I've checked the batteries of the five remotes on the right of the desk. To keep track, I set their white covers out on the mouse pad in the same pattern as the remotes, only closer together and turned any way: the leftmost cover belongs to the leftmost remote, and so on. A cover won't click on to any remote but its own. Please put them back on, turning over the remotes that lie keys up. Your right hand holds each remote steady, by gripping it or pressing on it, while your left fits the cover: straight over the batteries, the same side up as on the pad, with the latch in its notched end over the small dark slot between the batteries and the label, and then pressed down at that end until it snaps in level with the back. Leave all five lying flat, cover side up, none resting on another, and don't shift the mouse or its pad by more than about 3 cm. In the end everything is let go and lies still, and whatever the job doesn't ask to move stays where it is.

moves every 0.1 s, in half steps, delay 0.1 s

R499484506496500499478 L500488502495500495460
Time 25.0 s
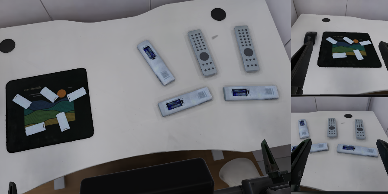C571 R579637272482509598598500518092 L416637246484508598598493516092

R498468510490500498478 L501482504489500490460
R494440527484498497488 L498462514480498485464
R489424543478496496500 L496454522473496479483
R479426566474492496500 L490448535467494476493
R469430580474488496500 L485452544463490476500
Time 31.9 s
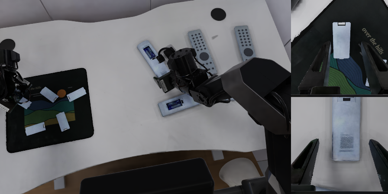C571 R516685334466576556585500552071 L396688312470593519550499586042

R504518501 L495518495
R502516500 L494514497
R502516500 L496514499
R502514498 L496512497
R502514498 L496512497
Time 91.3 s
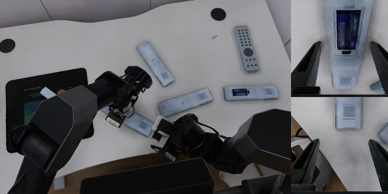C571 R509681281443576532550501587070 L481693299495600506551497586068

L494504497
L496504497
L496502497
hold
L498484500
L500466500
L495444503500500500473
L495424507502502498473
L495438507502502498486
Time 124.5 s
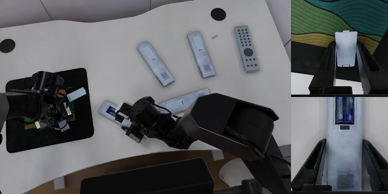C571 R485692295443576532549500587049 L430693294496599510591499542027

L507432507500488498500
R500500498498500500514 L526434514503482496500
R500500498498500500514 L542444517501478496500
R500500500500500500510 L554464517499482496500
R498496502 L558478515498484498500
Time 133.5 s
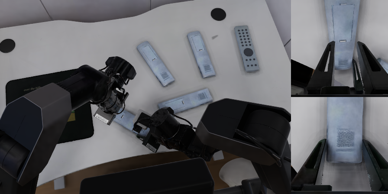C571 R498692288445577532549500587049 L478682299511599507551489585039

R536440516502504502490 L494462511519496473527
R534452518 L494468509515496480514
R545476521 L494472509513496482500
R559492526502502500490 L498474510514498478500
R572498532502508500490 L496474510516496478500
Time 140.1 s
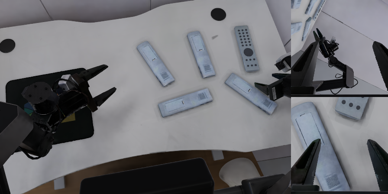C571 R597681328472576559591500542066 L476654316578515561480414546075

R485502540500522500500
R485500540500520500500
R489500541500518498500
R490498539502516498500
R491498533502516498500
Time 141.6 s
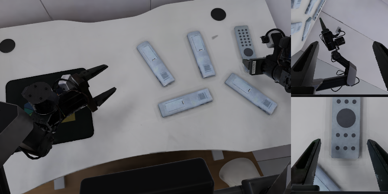C571 R592682345492576565599501511066 L476654316578515561480414546075

R498500510
hold
hold
hold
R502512500
R503524496
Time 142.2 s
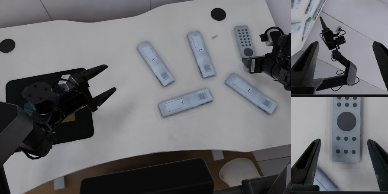C571 R591682346492576565599501511066 L476654316578515561480414546075

R501532494
R501532492
R501520494
R501516496
R502516498
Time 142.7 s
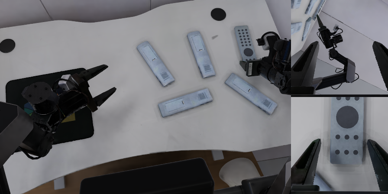C571 R591687346492576565599500511066 L476654316578515561480414546075

R502516498
R501516496
R500516498
R500512498
R500512498
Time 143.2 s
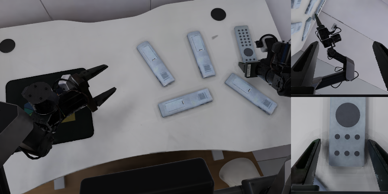C571 R592690346492576565599500511066 L476654316578515561480414546075

R500514498
R500512498500502500469
R501508496498502500469
R500502498500500500482
R500500500500500500487
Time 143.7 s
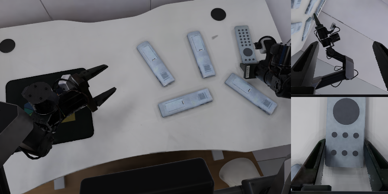C571 R592692346493576565599500510050 L476654316578515561480414546075

R500500498500500500487
R500500500500500500487
R500482500
R500462500
R490428498498500502490
R484402501499500506490
R457398501495500517490
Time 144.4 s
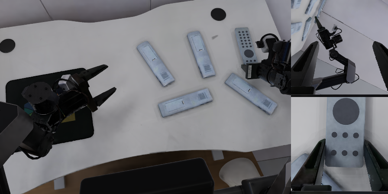C571 R591686343492579560599503510050 L476654316578515561480414546075

R436414496488500526490
R426438494485498528490
R428452496485498528490
R445468499491498521490
R445472503491498519490
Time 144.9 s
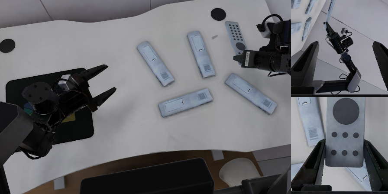C571 R576671340475583549597525506050 L476654316578515561480414546075

R435474500486500524490
R439476502489498520490
R441480503489498520490
R431478499486500524490
R441480501489498520490
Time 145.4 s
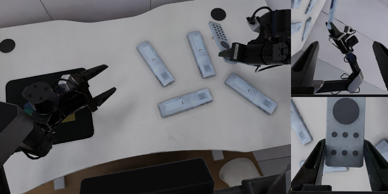C571 R561667339460583539590544500049 L476654316578515561480414546075

R439480498489498520490
R432478495486500526490
R440482494489498520490
R442482493489498520490
R435478488486498526490
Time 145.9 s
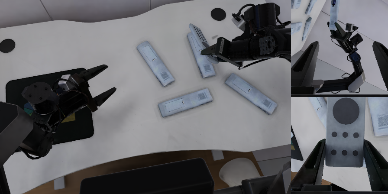C571 R546663337444578528580560493049 L476654316578515561480414546075

R447482489491498521490
R450482484489498520490
R439478478484500526490
R454484482491498517490
R455484479491498517490
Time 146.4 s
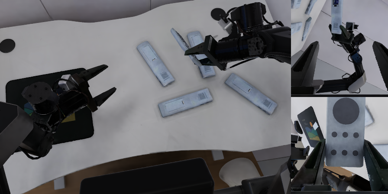C571 R532659333430568519566573484049 L476654316578515561480414546075

R446478471486500526490
R439478462485498528490
R441478462486498526490
R448478461486498524490
R449478461488496524490
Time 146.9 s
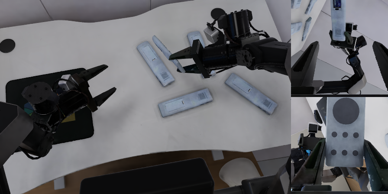C571 R519655326417554511550582471049 L476654316578515561480414546075

R453480464488498522490
R455480466491498521490
R457480467491498521490
R460482469491498521490
R462484472491498517490
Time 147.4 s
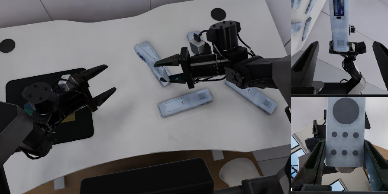C571 R508650318408539506534586461049 L476654316578515561480414546075

R464486474494498515490
R465486476494498515490
R469488479494498513490
R471490481496498510490
R472490483499498508490
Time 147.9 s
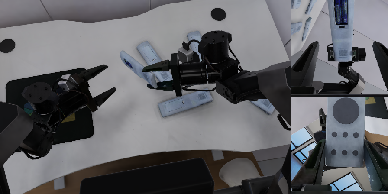C571 R499648312404528503523585454049 L476654316578515561480414546075

R483492491
R487494494
R485492495500500502490
R485492494
R487494494
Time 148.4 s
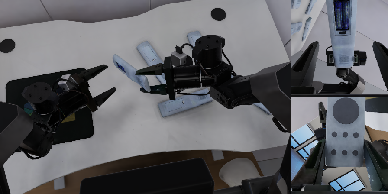C571 R495647310403525501521585452049 L476654316578515561480414546075

R486492496
R490492496501500504490
R490492496
R488494496
R490494496
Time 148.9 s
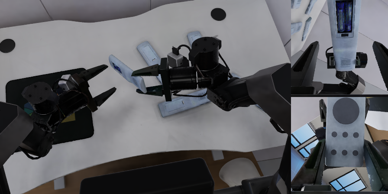C571 R493646309403524502520585452049 L476654316578515561480414546075

R494496499
R498496500
R500496500
R500494500
R500494502
R500494502
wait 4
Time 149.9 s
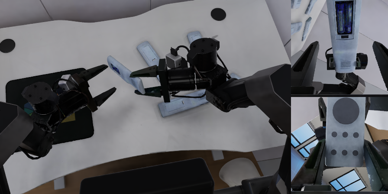C571 R492646308403524501520585452049 L476654316578515561480414546075

hold
L509502508498500498500
L520504513496500497500
L526506516494500497500
L528510513492500497500
L519508507
L517508505
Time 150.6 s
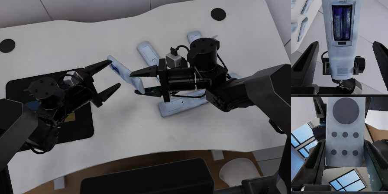C571 R492646308403524501520585452049 L479654319578514561477415548075

L517506507
L517506505
L515506505
L515508506
L514506504
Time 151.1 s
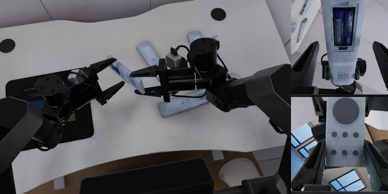C571 R492646308403524501520585452049 L482654321578514561477415548075

L514506504
L515506505
L512506504498500500460
L508506499498502500460
L504506499498500500475
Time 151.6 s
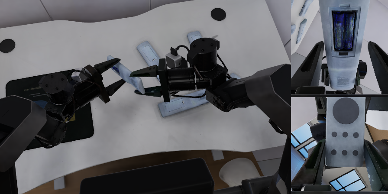C571 R492645308403524501520585452049 L484655323578514561477416549055

L504502499500500500488
L504502499500500500487
L504502499500500500487
L502502498
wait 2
R498502498500500500522
R498500498500500500522
R498502498500498500515
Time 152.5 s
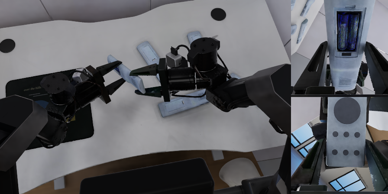C571 R492645308403523502520586452062 L485656323578515561477416549049

hold
L500496502
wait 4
R515492492
R531484485
R547478475507498497500
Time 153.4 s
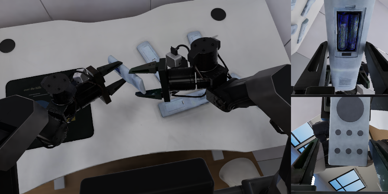C571 R493644307403523501520586453070 L485656322578515561477416550049

R554480468511496494500
R543494471520490489500 L497508491497500506490
R528510474527486484500 L499518484494502511490
R518524479527486482500 L497520481487502518490
R511526482529486482500 L499522480484502524490
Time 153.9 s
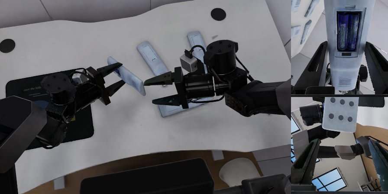C571 R503644300405532497532590471070 L484658321577521560482416552049

R507526483529486482500 L502514478483502528490
R503528482529486484500 L502510478483502530490
R503528482531486485500 L502506478483504530490
R505530481531486483500 L504508478483504530490
R505530481529484482500 L503510480483504532490
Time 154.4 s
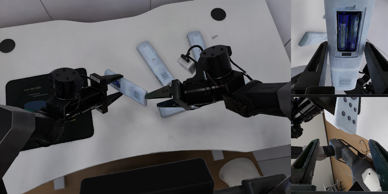C571 R504651297411546498546589503070 L483666315568551553505425566049

R505530479529484482500 L504512478483506532490
R505530481529486482500 L504514478483504532490
R505530479529484482500 L504516476481504531490
R505532479529484482500 L506518475481506531490
R505532479529484482500 L506520477481504531490
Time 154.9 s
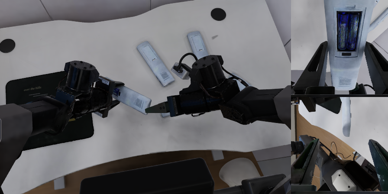C571 R506658294420560502557575535070 L482671310550576541526442577049

R506530477531484483500 L506524477479504531490
R504530478531484483500 L504528476478506533490
R504530476529484482500 L502530476478506533490
R505532479529484482500 L504532476478504533490
R505532479531484483500 L504534478478504533490
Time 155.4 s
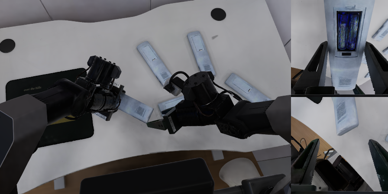C571 R507666290429570511561551561070 L480675305527593526541465584049

R505532479531484483500 L504536476478504533490
R506534477529484482500 L502538478478504533490
R506534477529484482500 L504538478479504531490
R506532477527484484500 L503538482482504525490
R505530479525486484500 L503540482485504520490
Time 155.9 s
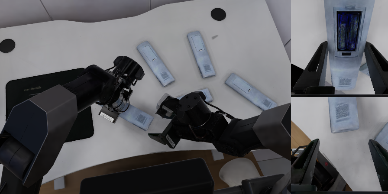C571 R508673286438575524557521580070 L480681301501599510549490587049

R505528481521488485500 L500540486490502513490
R505526483516490490500 L500538486495502505490
R504516488509494495500 L498524489
R506514489505496495500 L497518491
R503512492505498495500 L499516496
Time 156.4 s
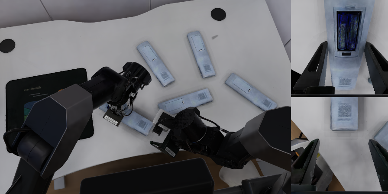C571 R509678283442575531551504586070 L480688299495600506550497586049

R503512492 L499516496
R504514490502498498500 L497516495
R504514490504498499500 L497518495
R503512492 L497514495
R503506494 L497514495
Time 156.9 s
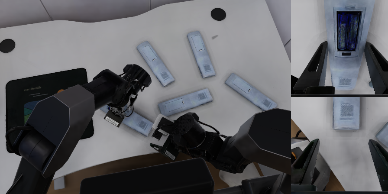C571 R509680282443575533551501586070 L481691299496600506550497586049

L498516498
L496514497498500502520
L496508497498500502520
L497506495498500502514
L497506495
